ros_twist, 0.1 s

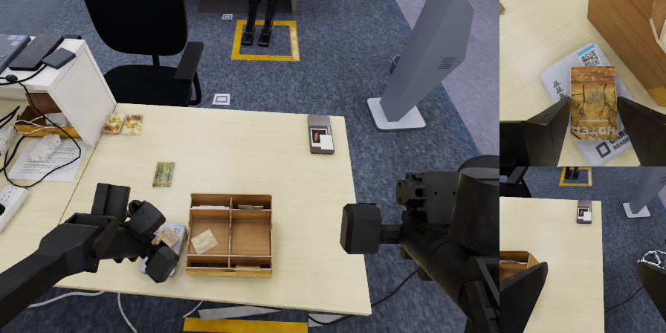R 355 -250 304, 76 -1 -65, 0 -100 1, 86. L 386 177 51, 33 -26 -91, -61 -79 0, 43. Camera 156 -41 696, 57 1 -82, 2 -100 0

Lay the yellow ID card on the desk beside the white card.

right_twist: {linear: {x: 0.000, y: 0.000, z: 0.000}, angular: {x: 0.00, y: 0.00, z: 0.00}}
right_gripper: {position: 0.086}
left_twist: {linear: {x: 0.040, y: 0.012, z: -0.006}, angular: {x: 0.03, y: 0.01, z: 0.24}}
left_gripper: {position: 0.038}
